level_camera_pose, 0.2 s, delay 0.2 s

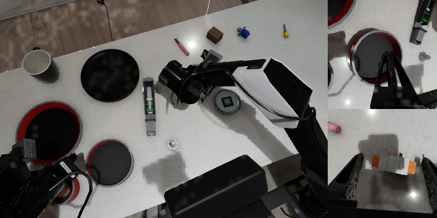R 132 685 351, 32 70 64, 82 13 -56, 70. L -220 556 64, 16 75 64, 83 -46 33, 0. Camera 718, 0 95 32, 100 0 0
R533671338532570564582513444070 L445639266516575564583454533000

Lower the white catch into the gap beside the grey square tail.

R534673339533570564582512444066 L445639266517575564583454533000
